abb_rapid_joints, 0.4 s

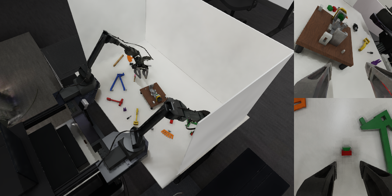R joints -28 32 7 13 61 -139, 380 -435 55, -7 28 -96, 96 27 0, 37. L joints 1 45 6 -62 89 108, 371 121 95, -34 -89 -32, -82 11 56, 55. Camera -222 -696 1231, 36 46 -81, 79 -61 0
T_ROB_R: MoveAbsJ [-27.7,31.9,7.4,13.2,61.3,-139.2], vmax, fine, tool0;
T_ROB_R: g_MoveTo 36.6;
T_ROB_L: MoveAbsJ [0.8,44.7,6.2,-61.6,88.6,108.1], vmax, fine, tool0;
T_ROB_L: g_MoveTo 54.6;

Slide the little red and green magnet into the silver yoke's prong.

T_ROB_R: MoveAbsJ [-27.6,32.8,7.1,13.1,61.6,-139.7], vmax, fine, tool0;
T_ROB_R: g_MoveTo 38.0;
T_ROB_L: g_MoveTo 55.3;
